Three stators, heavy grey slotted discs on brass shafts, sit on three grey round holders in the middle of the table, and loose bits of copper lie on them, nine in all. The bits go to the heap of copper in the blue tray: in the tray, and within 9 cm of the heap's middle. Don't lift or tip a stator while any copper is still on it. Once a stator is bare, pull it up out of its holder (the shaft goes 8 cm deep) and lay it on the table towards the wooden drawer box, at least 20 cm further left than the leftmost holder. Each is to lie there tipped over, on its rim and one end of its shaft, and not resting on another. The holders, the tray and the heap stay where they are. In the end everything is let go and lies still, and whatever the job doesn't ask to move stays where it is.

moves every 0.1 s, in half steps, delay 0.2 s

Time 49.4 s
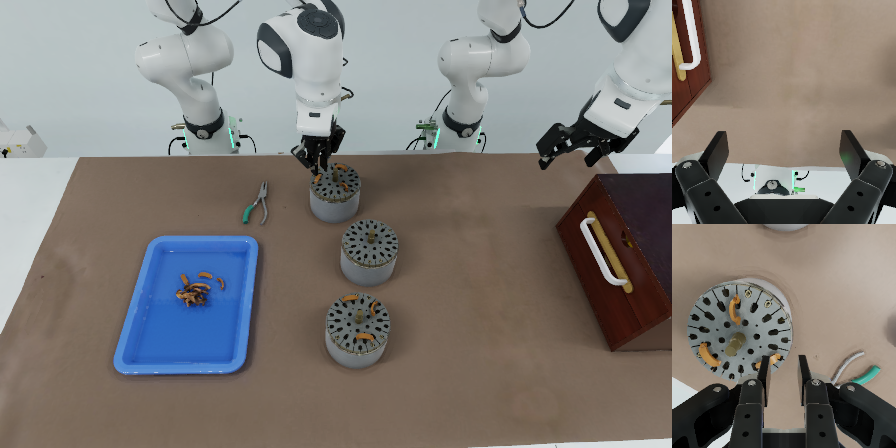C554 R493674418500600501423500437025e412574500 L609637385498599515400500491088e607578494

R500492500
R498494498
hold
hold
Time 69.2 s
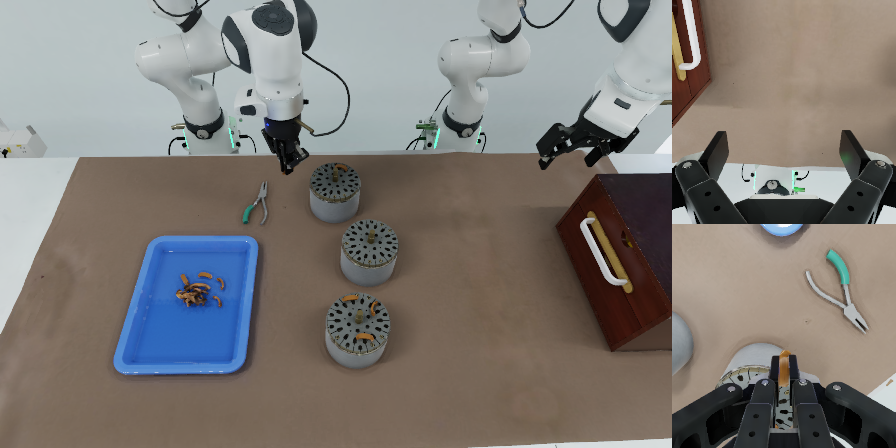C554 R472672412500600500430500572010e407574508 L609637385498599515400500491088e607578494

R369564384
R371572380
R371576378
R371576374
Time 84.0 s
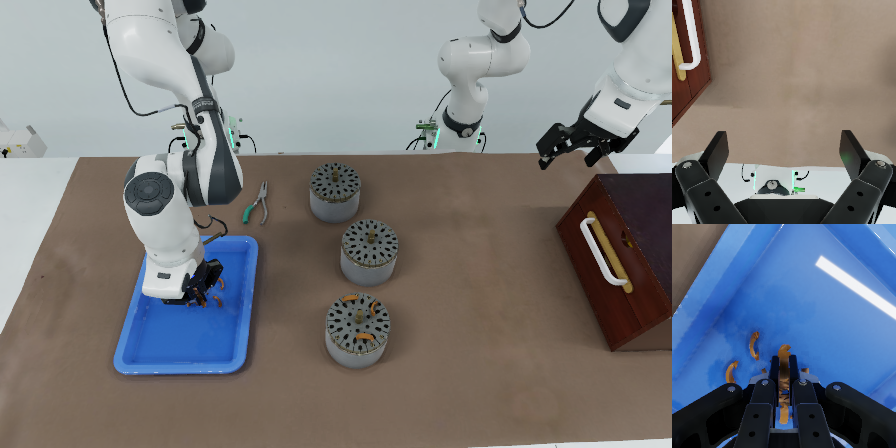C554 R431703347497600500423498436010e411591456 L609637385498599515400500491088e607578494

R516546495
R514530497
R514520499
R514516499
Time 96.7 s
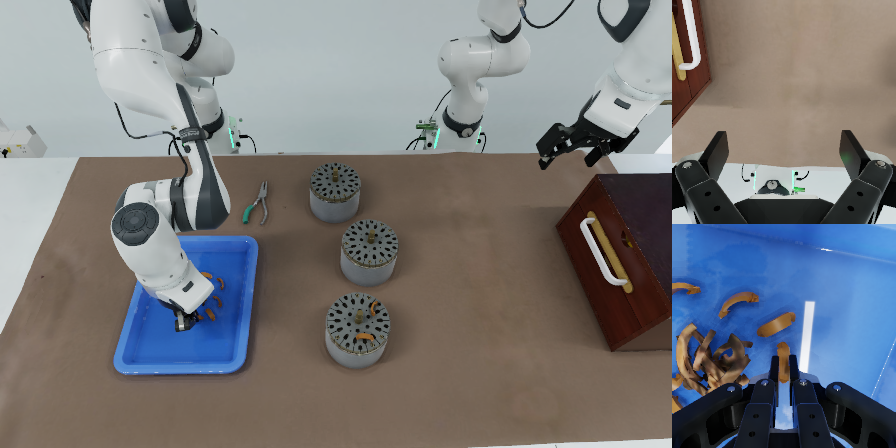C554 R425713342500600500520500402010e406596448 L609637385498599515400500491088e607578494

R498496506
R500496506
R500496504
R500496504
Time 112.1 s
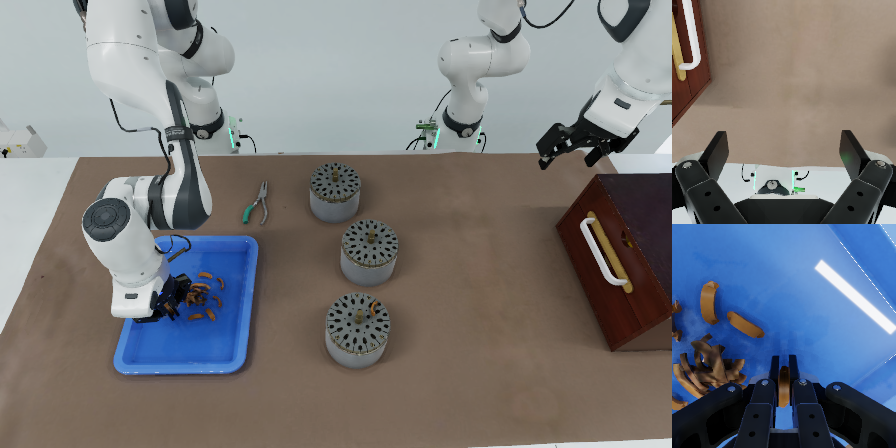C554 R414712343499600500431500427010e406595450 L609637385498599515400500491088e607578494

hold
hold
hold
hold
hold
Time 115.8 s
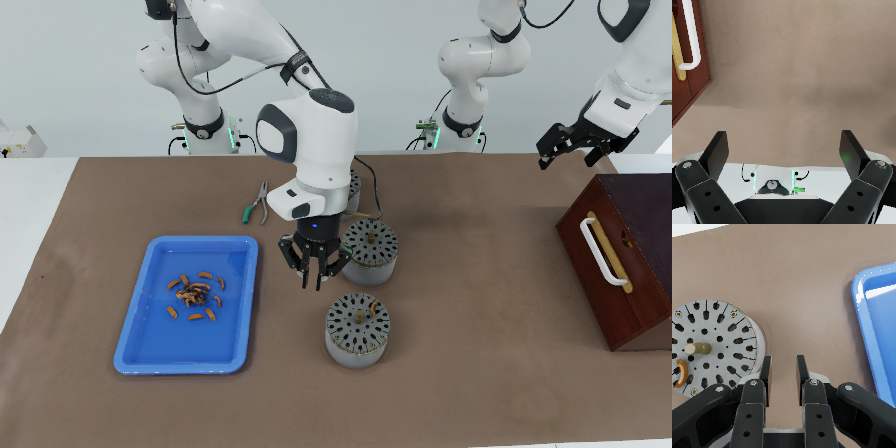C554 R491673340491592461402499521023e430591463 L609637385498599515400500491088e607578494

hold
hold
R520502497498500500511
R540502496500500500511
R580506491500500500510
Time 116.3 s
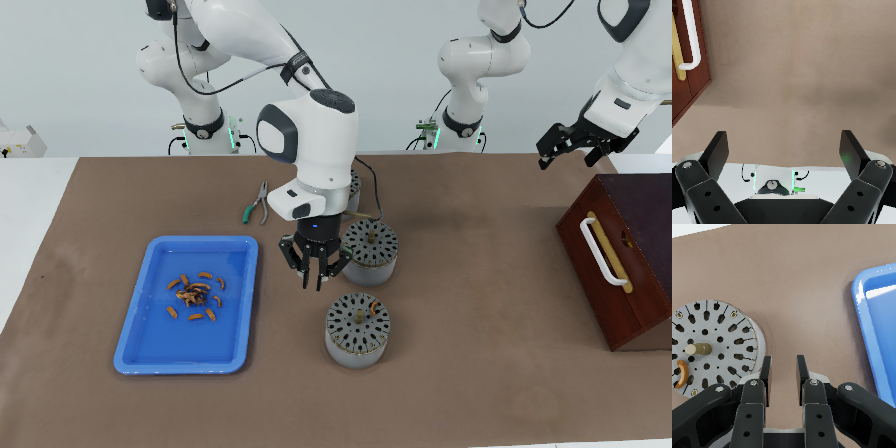C554 R491673340491592461402499521023e431592463 L609637385498599515400500491088e607578494

R613508487
R633514482
R641518478
R619538477
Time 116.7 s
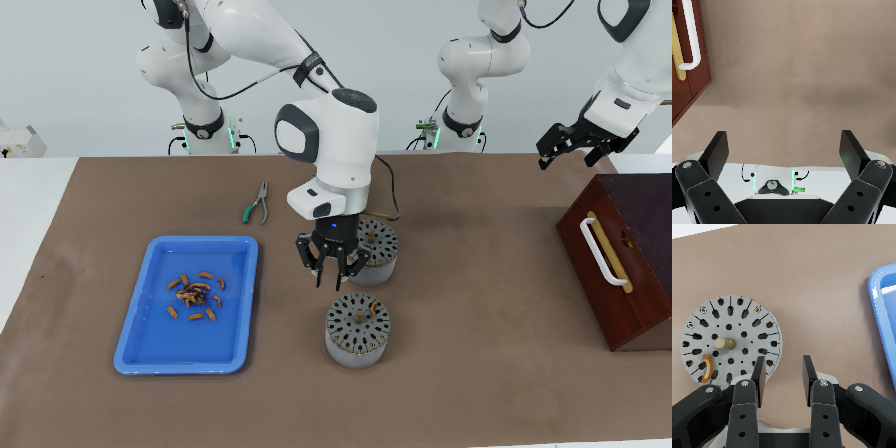C554 R502673340490591461402499521033e436596461 L609637385498599515400500491088e607578494

R595556476
R557570478
R529572481
R511560486
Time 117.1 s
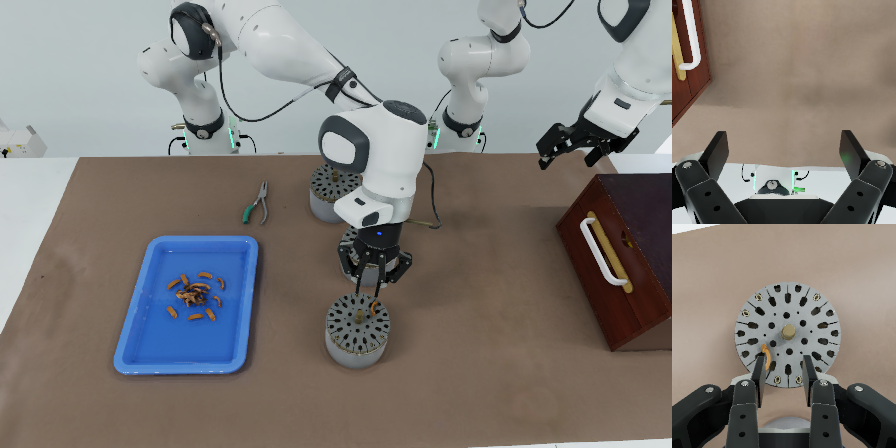C554 R519679339490591461402498521033e445607455 L609637385498599515400500491088e607578494

R506546490
R504530492
R502522492
R500512494
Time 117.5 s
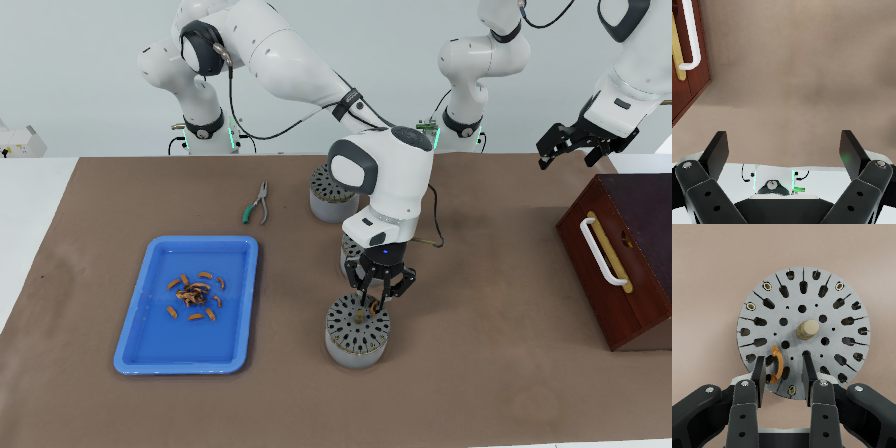C554 R521689338489592462402497521033e448614452 L609637385498599515400500491088e607578494

R500506494
R500504496
R500502496
R500502496
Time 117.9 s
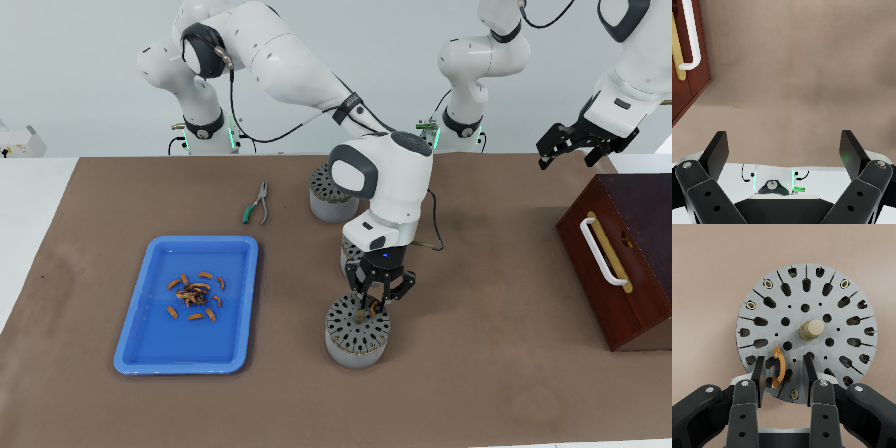C554 R521690338489592461402497521033e449614452 L609637385498599515400500491088e607578494

R500502496
R498504498
R498504500
R498502502
R500500504
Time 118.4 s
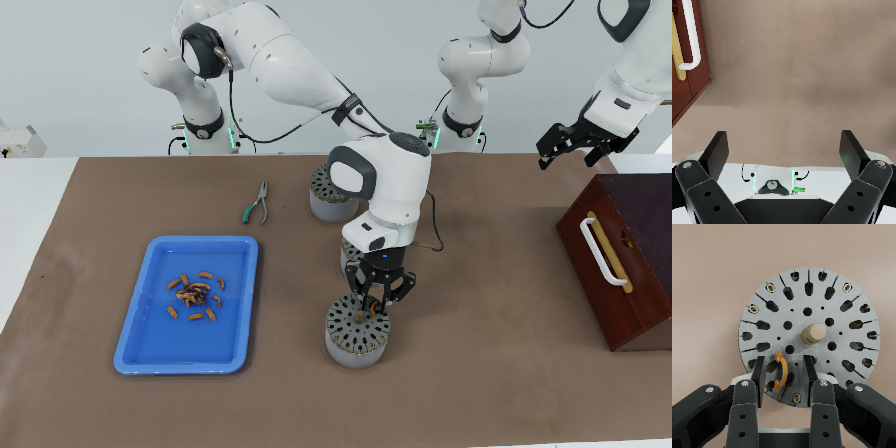C554 R521691337490591460402499521033e449614452 L609637385498599515400500491088e607578494

R500498506
R502496506
R500496506
R498496504
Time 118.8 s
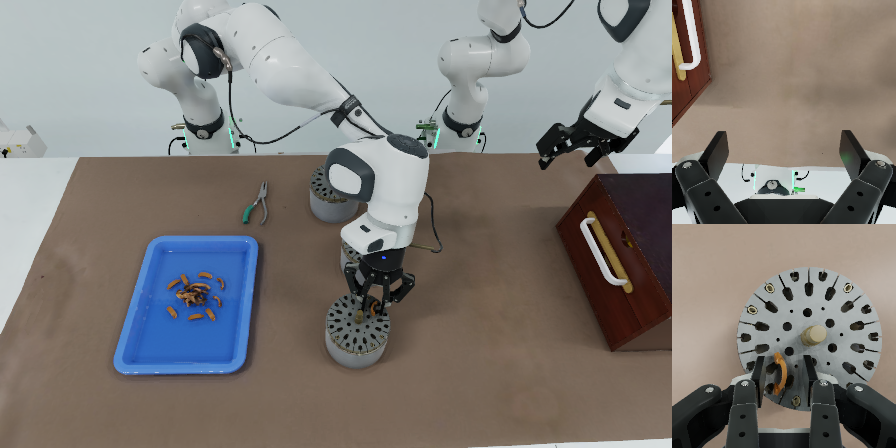C554 R521691337491591461402499521033e448614452 L609637385498599515400500491088e607578494

R496496504
R496496502
R496498502
hold
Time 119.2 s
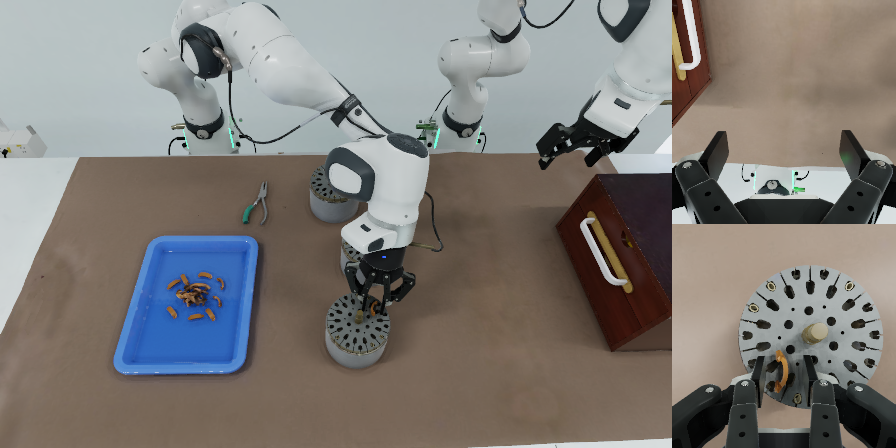C554 R522691337491592461402499521033e448614452 L609637385498599515400500491088e607578494

hold
hold
R500500500500498500467
R500500500500498500467
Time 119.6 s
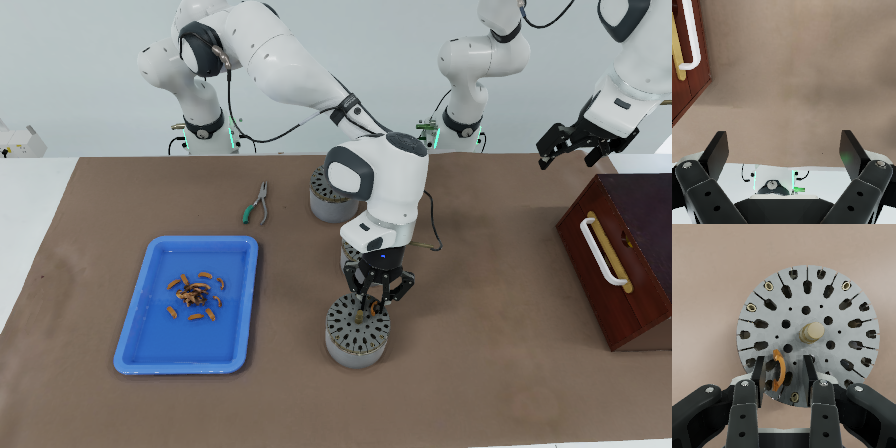C554 R521691337491592461402499521033e448614452 L609637385498599515400500491088e607578494

R500498500500498500467
R500498498500498500483
R502500498500498500492
R502500498500498500492
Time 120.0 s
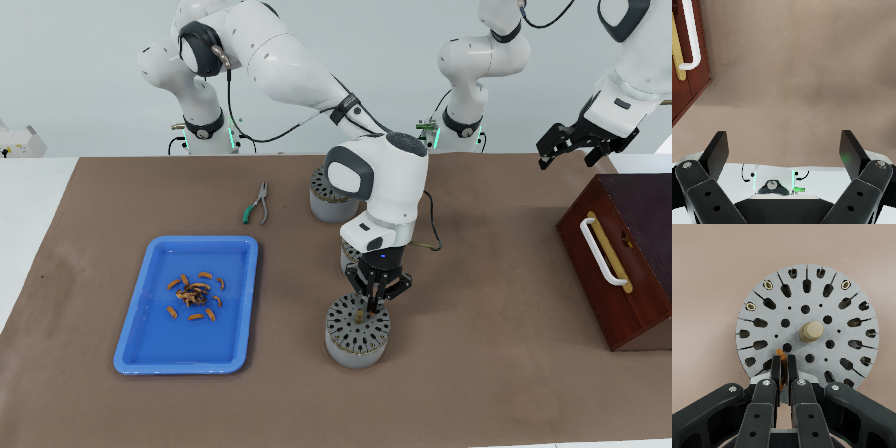C554 R521691338491592461402499521008e448614452 L609637385498599515400500491088e607578494

R502500498500500500492
hold
R502482498
R502462498
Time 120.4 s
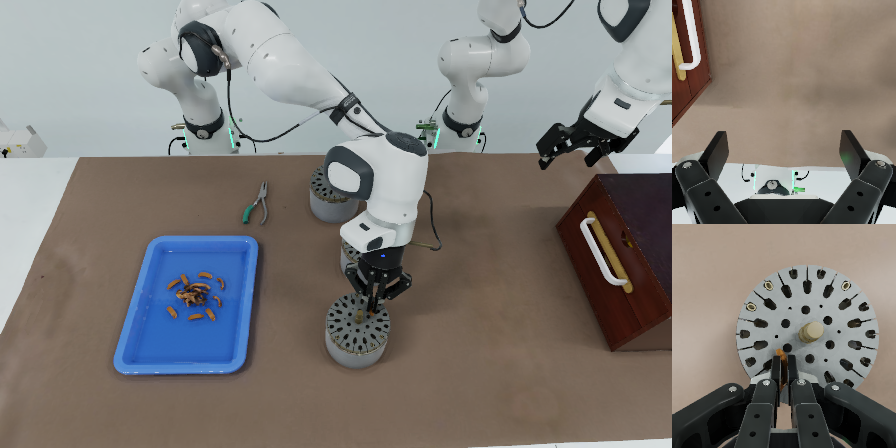C554 R521691338491592461402499520008e448613452 L609637385498599515400500491088e607578494

R494424500
R486392501
R435400511506494500492
R389420521510488500492
R345462531516480503492
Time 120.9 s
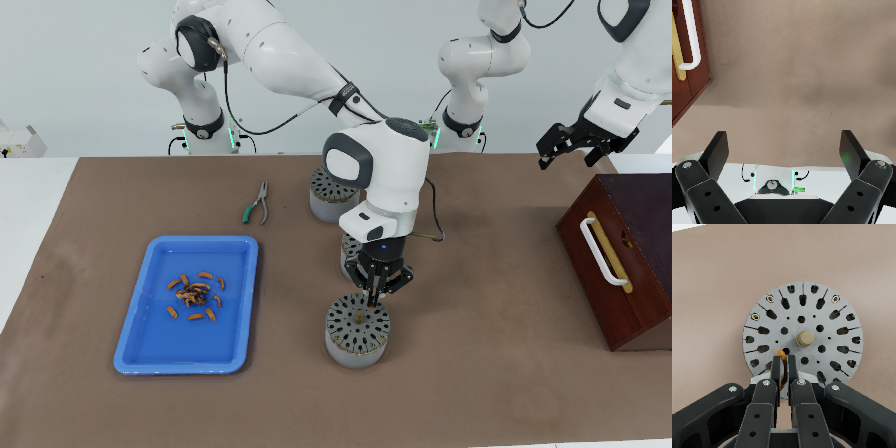C554 R520681337492591459402500519008e445610453 L609637385498599515400500491088e607578494

R320492544522476501492
R314516554524470499492
R315526558526466499492
R319534558526462499492
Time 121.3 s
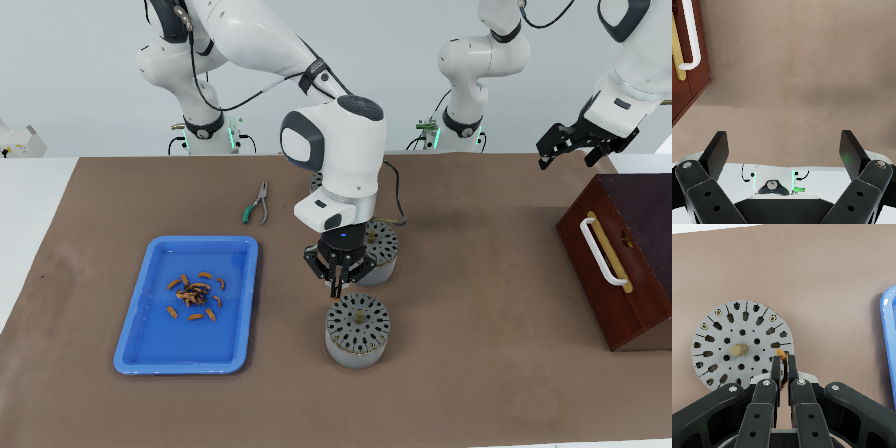C554 R499673337493593463400496509008e434597458 L609637385498599515400500491088e607578494

R325538557526460499492
R330542551526460499492
R334544545526460499492
R336544541526460499492
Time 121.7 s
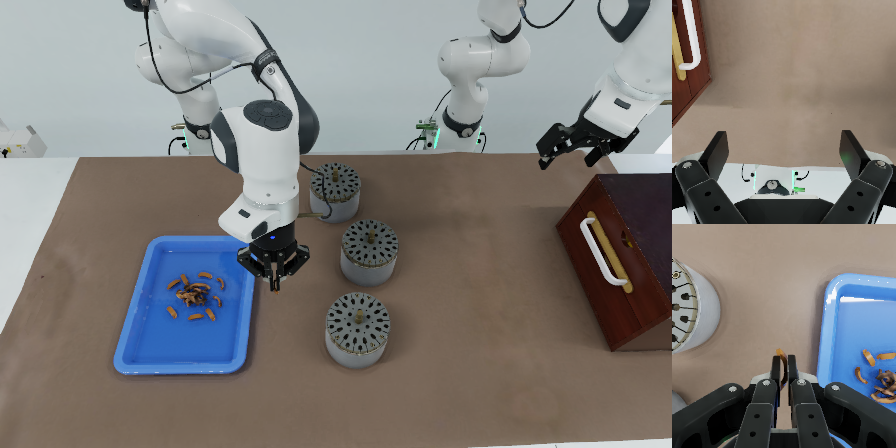C554 R470678343496597475401493487008e421587464 L609637385498599515400500491088e607578494

R338544537526462497492
R338542537524464497492
R338540537524466497492
R342538535522472497492
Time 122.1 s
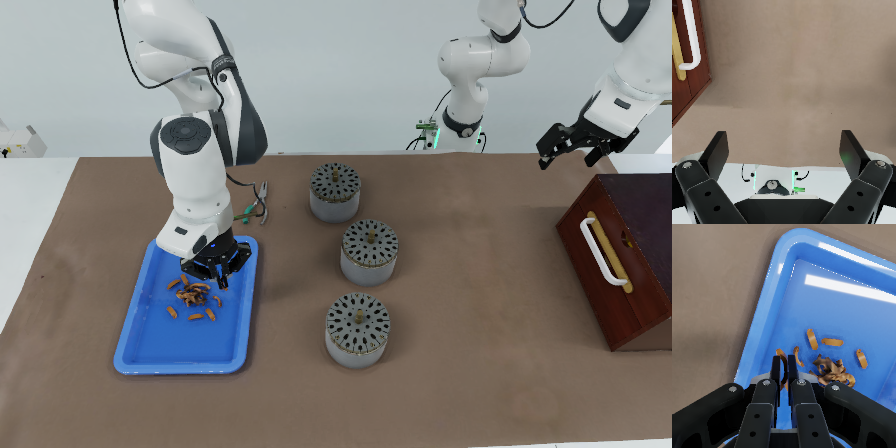C554 R443685348498599487407493464008e412584466 L609637385498599515400500491088e607578494

R348534534520476497492
R373544529514484497492
R393556524510490494492
R433570515506496494492
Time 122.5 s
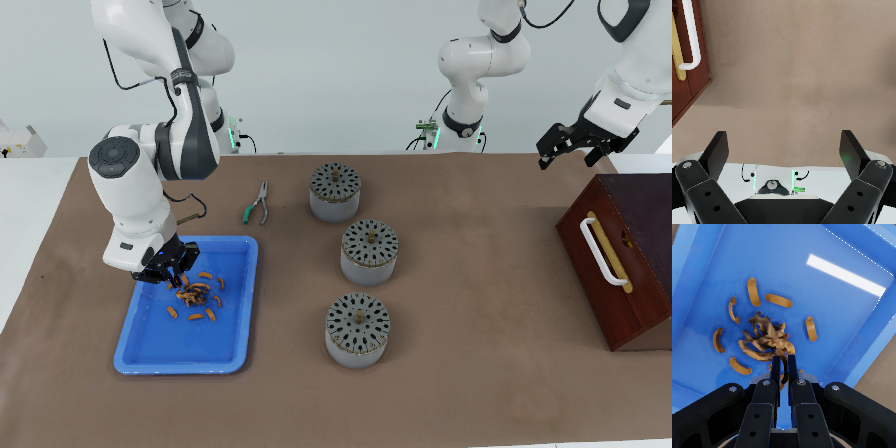C554 R417693352497600497415496448008e407584466 L609637385498599515400500491088e607578494

R464582504502500494492
R488580494502502494492
R501576488502504494492
R503560484500504494492
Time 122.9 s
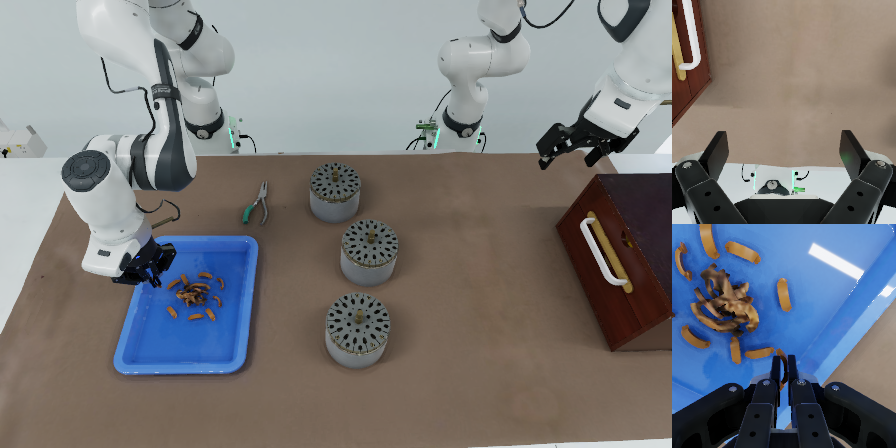C554 R405702357497600500417498444008e404584465 L609637385498599515400500491088e607578494

R503546482500504494492
R503526482500504494492
R503514484500506494492
R503506482498506494492
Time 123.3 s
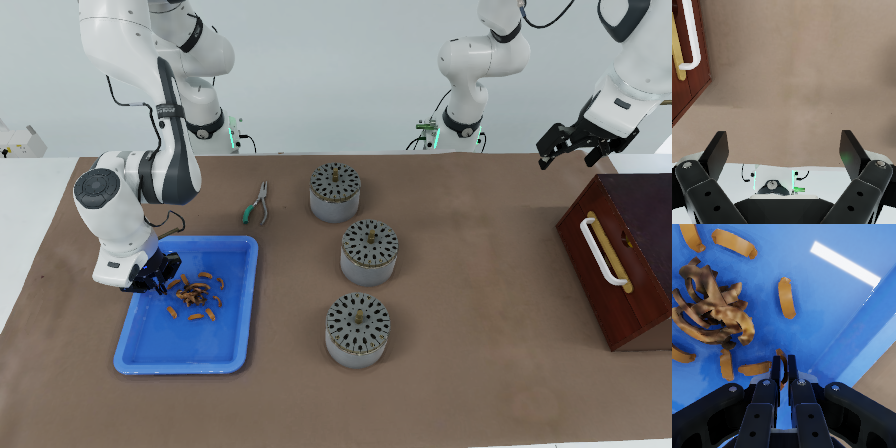C554 R405711357497600501418498443008e404586461 L609637385498599515400500491088e607578494

R503504482498506494492
R501504484498506494492
R501504484500506494492
R499504486
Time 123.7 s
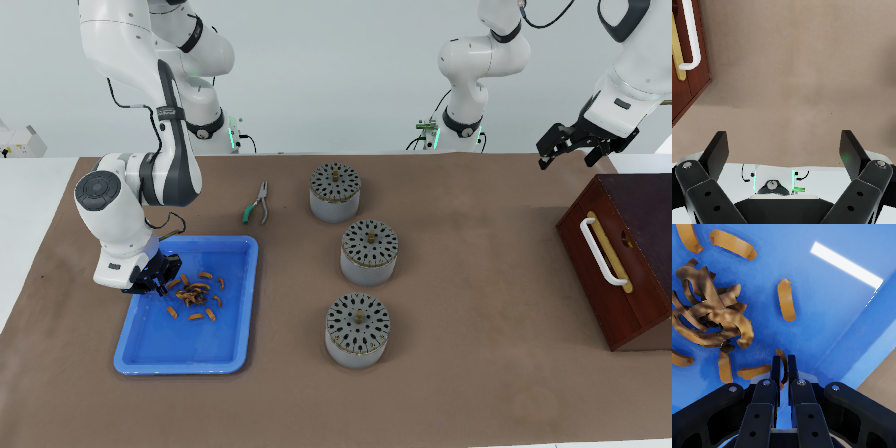C554 R405711357498600500418498444008e404587460 L609637385498599515400500491088e607578494

R497504486
R499504488
R500502490
R502500494
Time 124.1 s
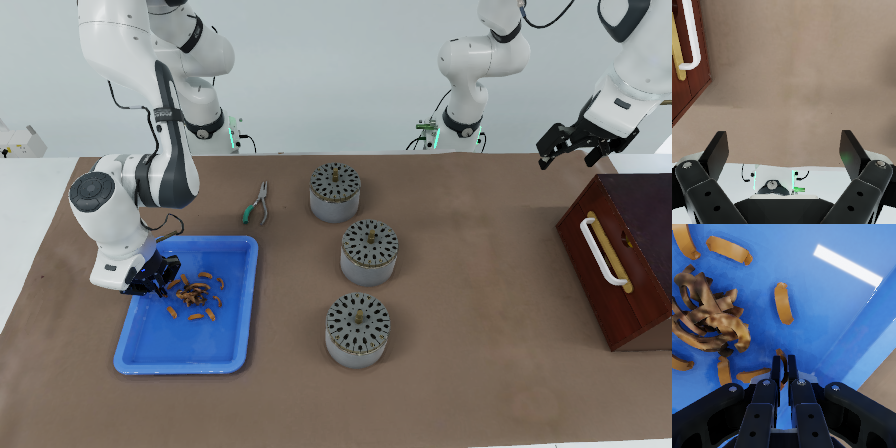C554 R405712356500600500416500445008e404587460 L609637385498599515400500491088e607578494

hold
R504498502
R502498506
R500498506
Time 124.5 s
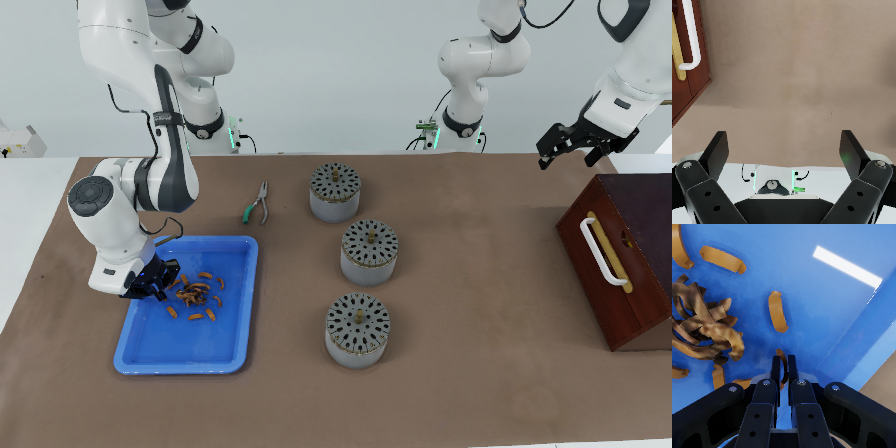C554 R405712354500600500416500445008e404588458 L609637385498599515400500491088e607578494

R500498506
R500496504
R500496504
R500496502
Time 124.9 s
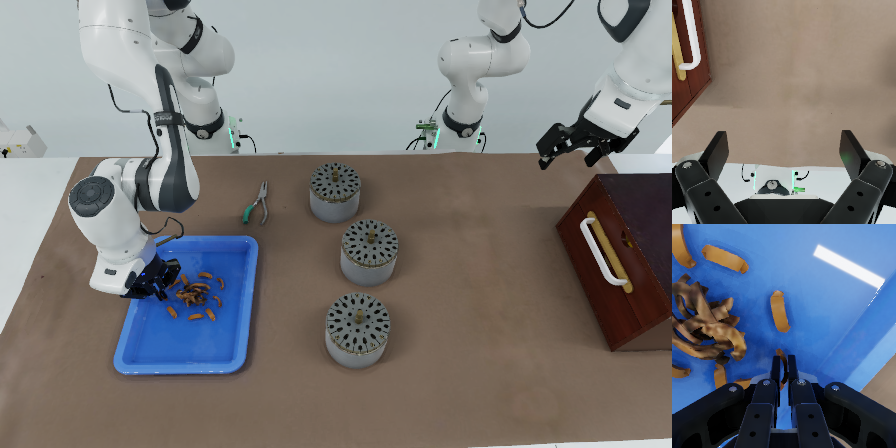C554 R405712355500600501416500445008e404588458 L609637385498599515400500491088e607578494

R500496502
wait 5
R500498502500500500514 L482508497500500500460
R500496504500500500513 L462518496498500500460
R500478502500500500513 L422538491496498500460
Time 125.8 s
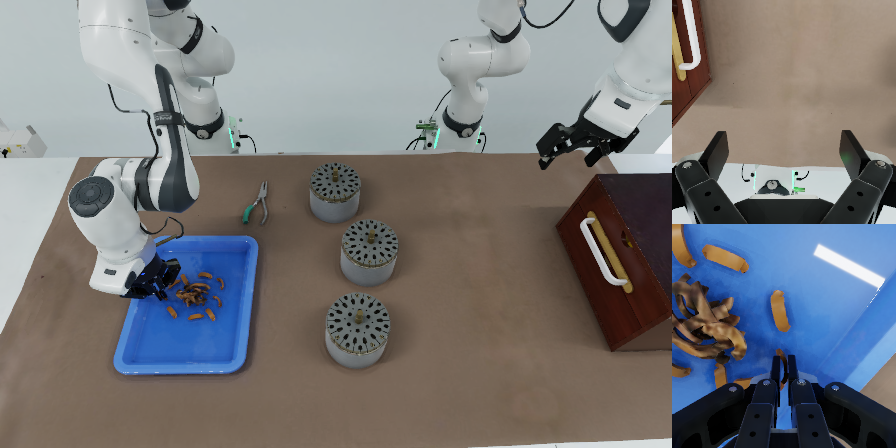C554 R405712355500600501416500445008e404588458 L608637385499599515400500491088e607578494

R500462502 L386556487496498500476
R500428502 L350574486494496500492
R500402502 L330584487492496500500
R498382502 L322590485490494502500
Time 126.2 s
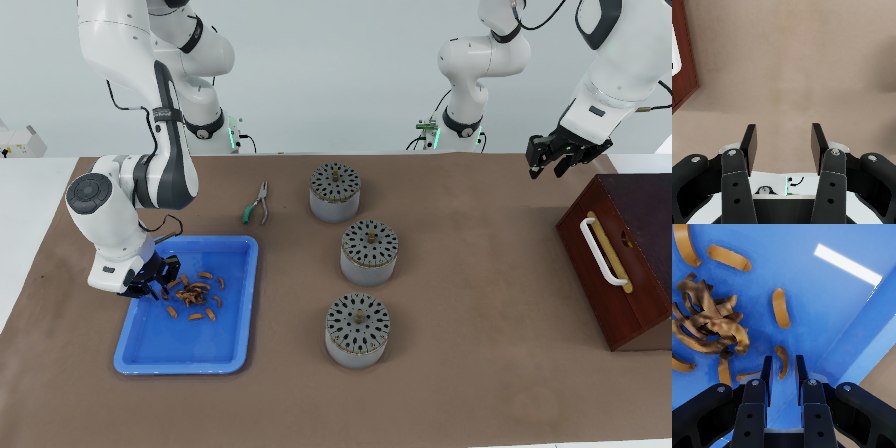C554 R405709355500600501416501445021e404587460 L598641383499599513400500492047e605578494

R498372500 L322592485490494502500
R496372500 L327592483490494502500
R496376500 L329590481490494502500
R496392498 L337588479492494500500
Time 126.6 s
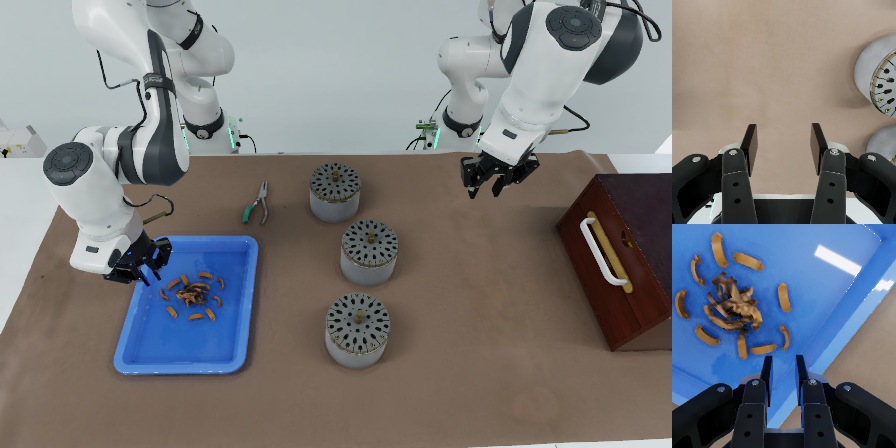C554 R406691355501600501416501445021e404583467 L571653381500600507400500490046e601579492

R494404496 L345584477492494498500
R494430494 L371572477492496496500
R494452494 L389560473494496498500
R492478494 L421540473
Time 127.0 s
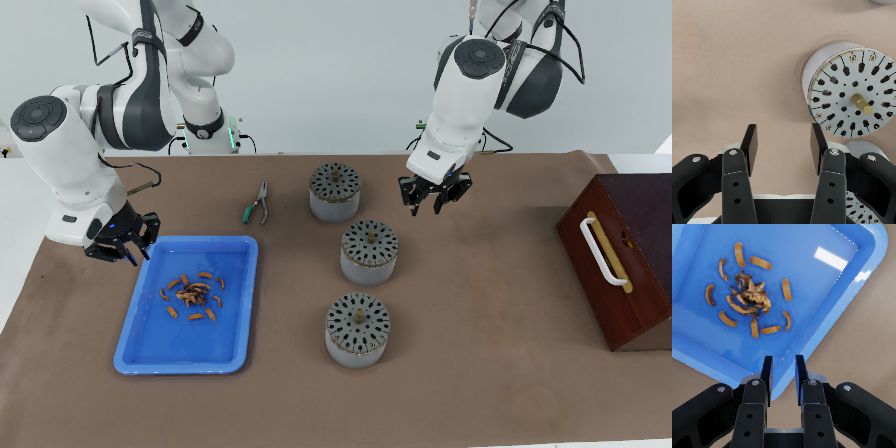C554 R406673356501600501416501445021e403580473 L545666380499600503401499489046e597581486

R492494494 L445526474
R492504494 L471512475
R492506494 L485504479
R492506494 L493498482
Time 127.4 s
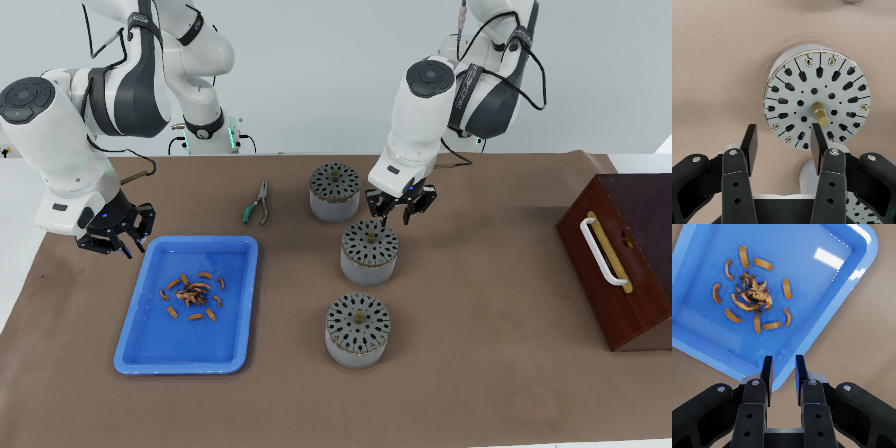C554 R406668356501600501417501445021e403580474 L533673379499600502401499488046e593584480

R492506494 L497498486
R492506494 L497498488
R494506494 L497500488
R494506494 L496502490
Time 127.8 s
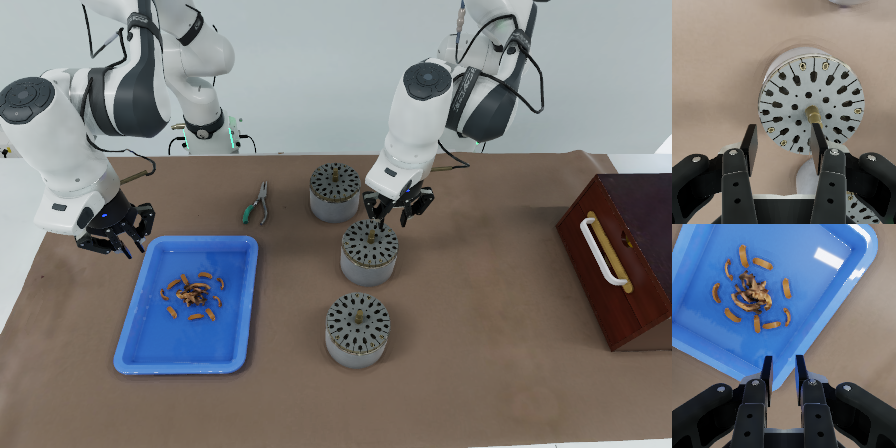C554 R406668356501600501416501445021e403580474 L532673378498600501401499488046e592585479

R496506494 L496502494
R496506494 L498502496
R498504494
R500502494
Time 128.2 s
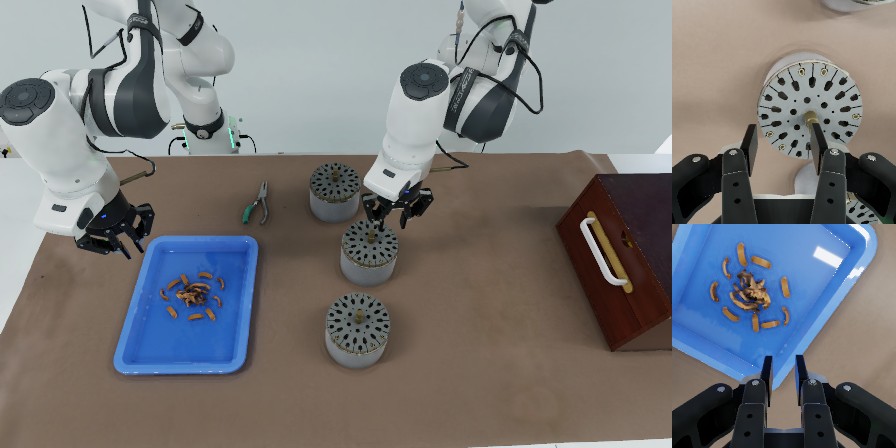C554 R405668356501600501417501445021e403580473 L531673376499600500401499487046e592585478

R500500494 L502498504
R502498496 L502498504
L504498504
L504498504
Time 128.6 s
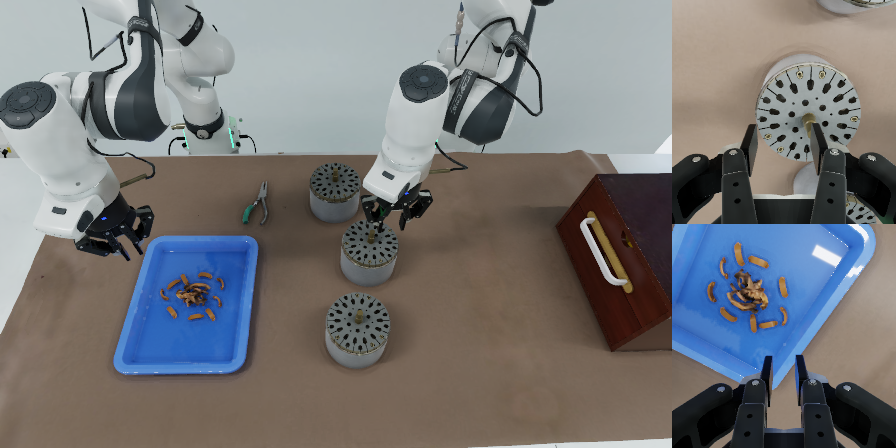C554 R405669355500600501416501445021e403580473 L531674376499600500401499487046e592586478

L502498504
L502498502
hold
hold
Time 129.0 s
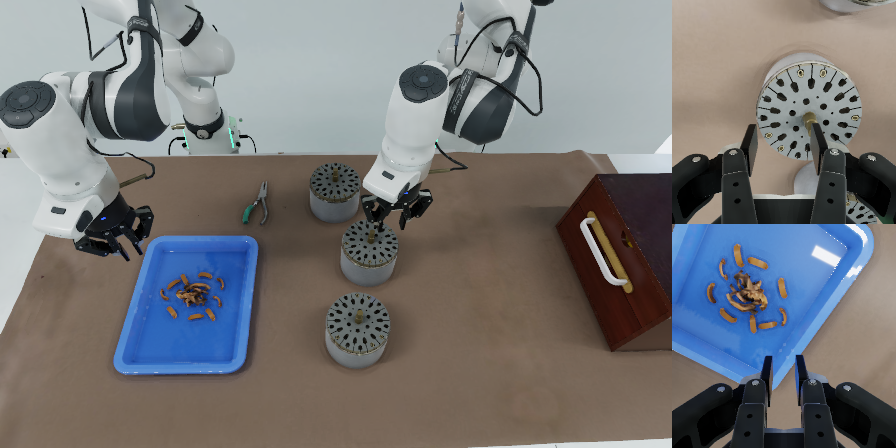C554 R405668355500600501416500445021e403580473 L531674376499600501401499487046e592586478

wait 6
L484502509
L465506519
L449528524
L441552528
L455574518
L470590507
L486588497
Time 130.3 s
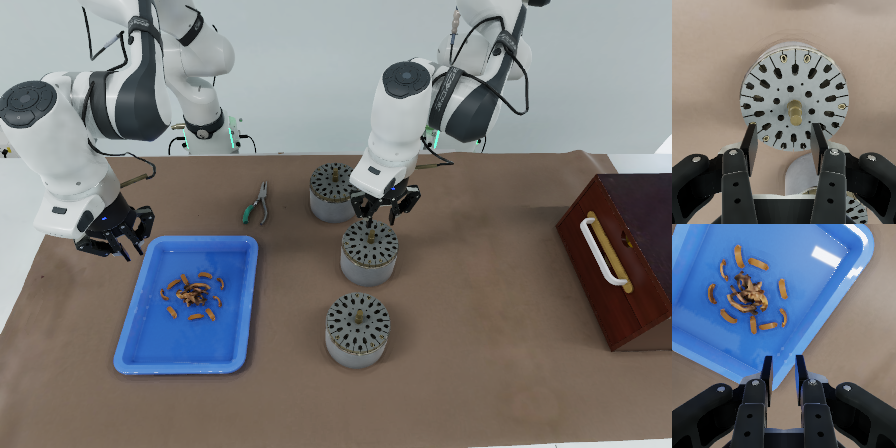C554 R405668355500600501416500445021e403580473 L525675380500600501401500487046e591586478

L494578494
L496560494
L498548494
L498532494
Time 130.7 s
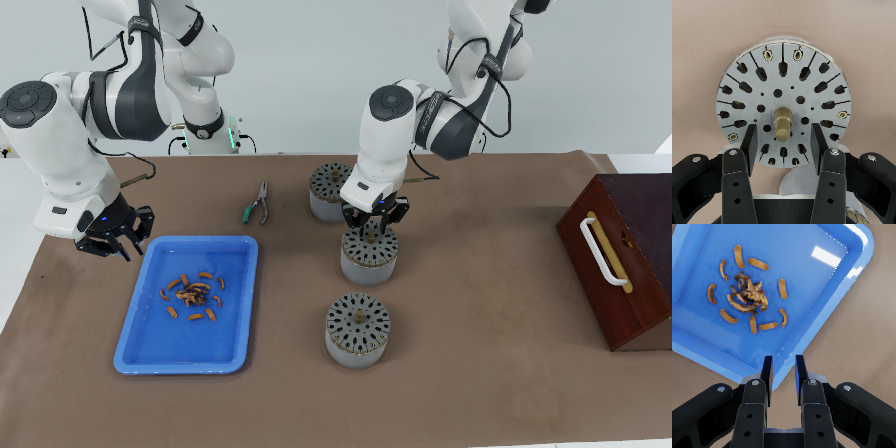C554 R405668355500600501416500445021e403580473 L522686381500600502401501487046e589588475

L498522494
L498516494
L498514494
L498514494
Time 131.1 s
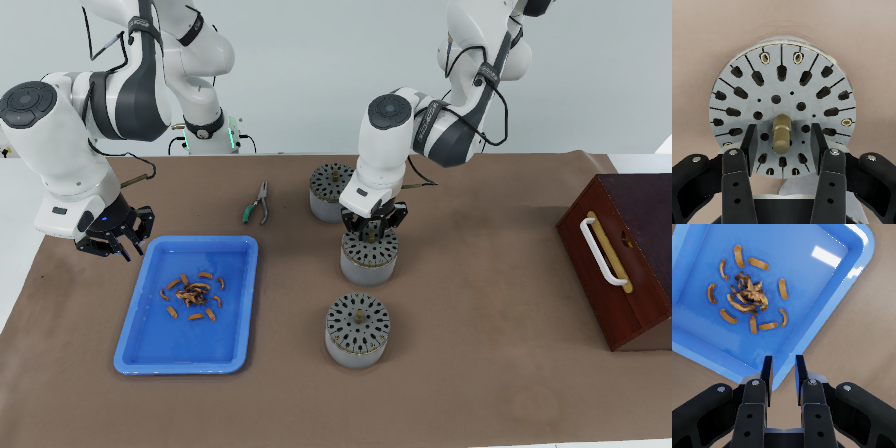C554 R405669355500600501416500445021e403580473 L522689381500600502401501487046e589589474

L500514494
L502512496
L500508498
hold
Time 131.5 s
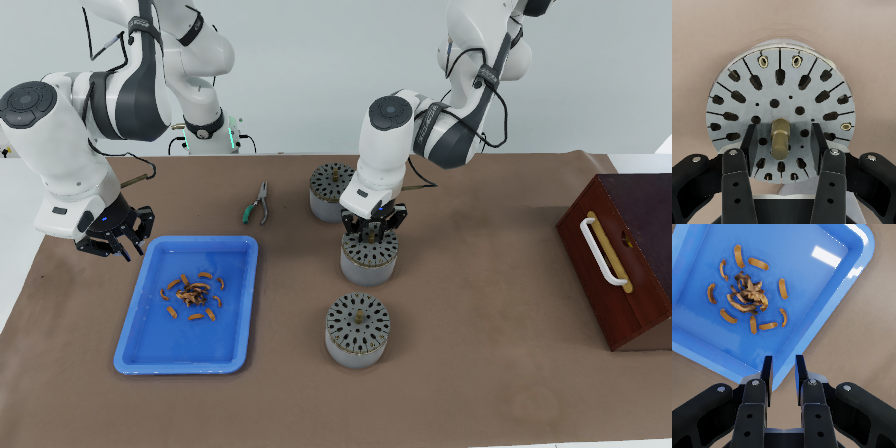C554 R405669355500600501416500445021e403580473 L522690380499600501401500487046e589589474

hold
hold
hold
hold
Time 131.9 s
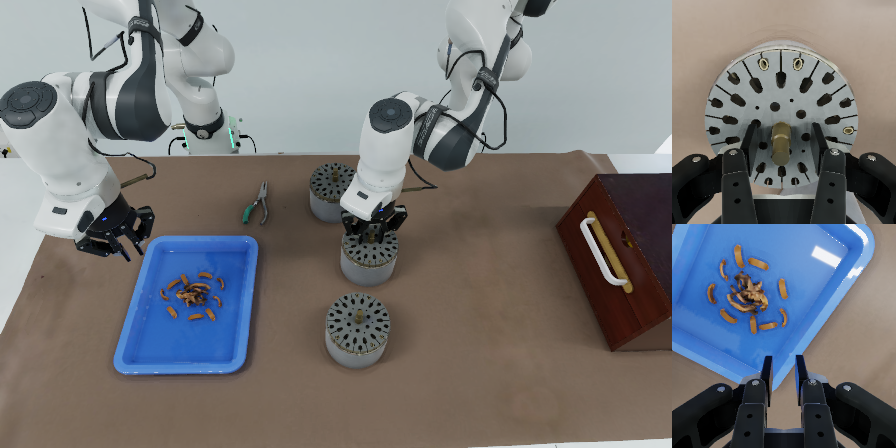C554 R405669355500600501416500445021e403580473 L522691380499600501401500487046e589589474

hold
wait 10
L500498500500500500460
L500498500500500500460
L500498500500500498460
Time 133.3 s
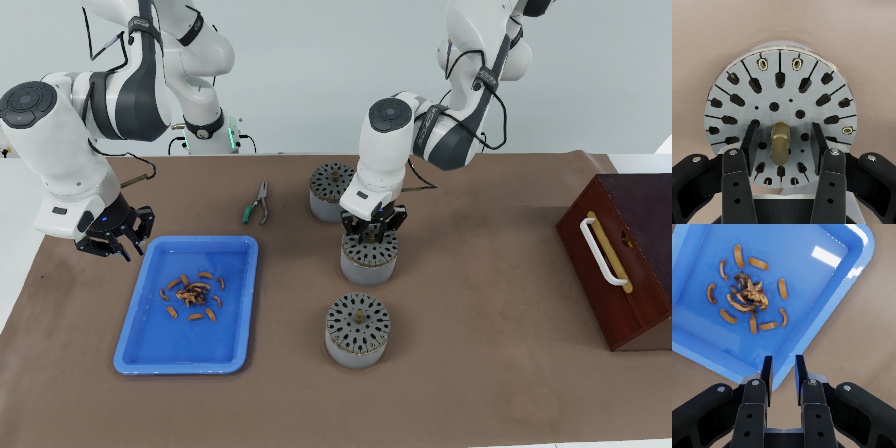C554 R405669355500600501416500445021e403580473 L522691380499600501401499487045e589589474

L502498500500500498473
L498498502500500500485
L498498502500500500485
L498498502500500500485
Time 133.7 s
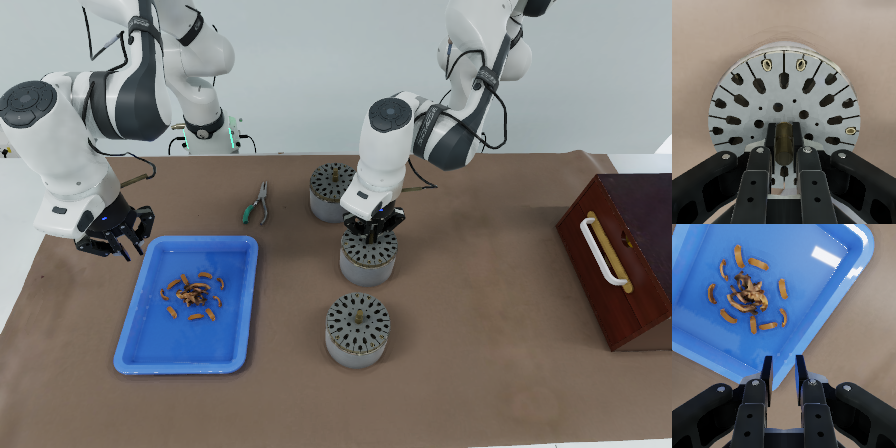C554 R405669355500600501416500445021e403580473 L522691380500600500401500487016e589589474

hold
L490480498
L482462493
L482424493
L484388491
L489356488
L494336490
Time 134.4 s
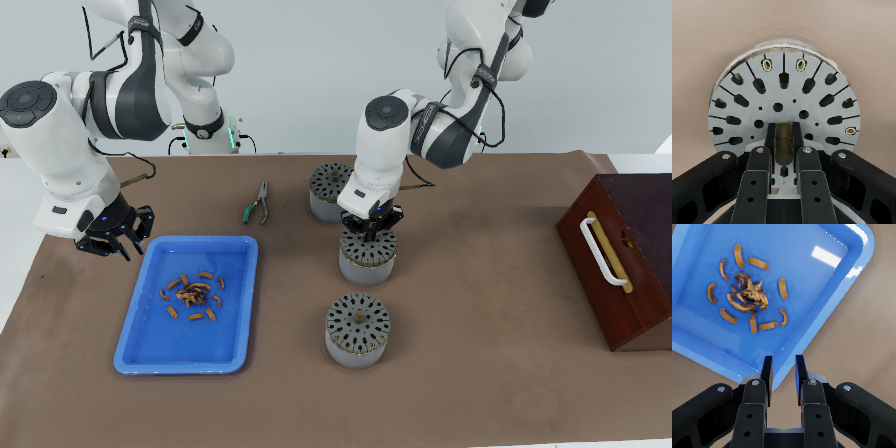C554 R405669355500600501416500445021e403580473 L521689381501600501401501487016e588589474

L496342496
L498356500
L496382504
L496404506
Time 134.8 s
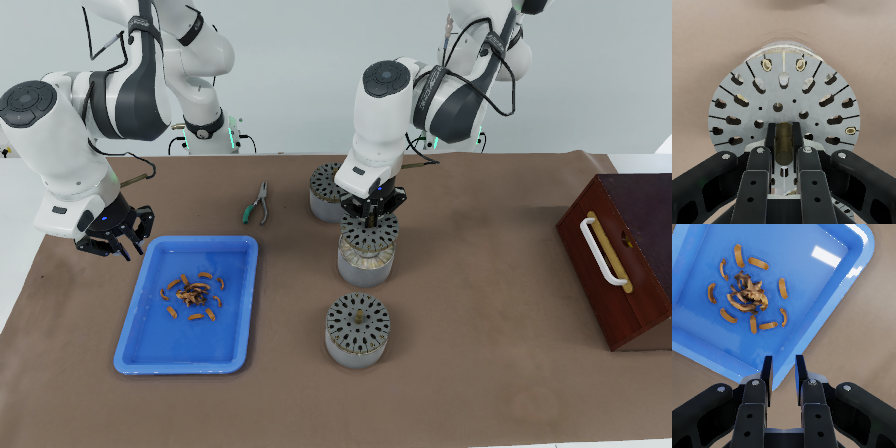C554 R405669355500600501416500445021e403580473 L521671379502600501401502486016e588588475

L510414508
L524418509502502502490
L561428515504500494490
L597436518507498486490
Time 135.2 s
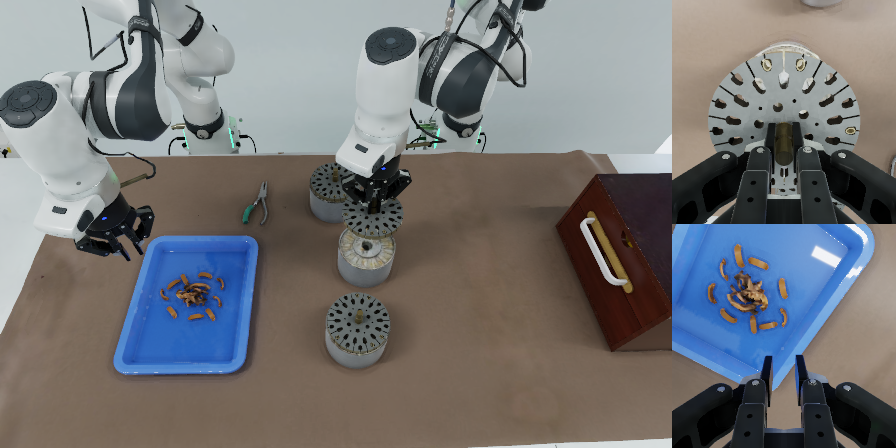C554 R405669355500600501416500445021e403580473 L521661379503600500401503486016e589587477

L641460520509494470490
L669482521510492458490
L673510523512490448490
L667532529514488445490
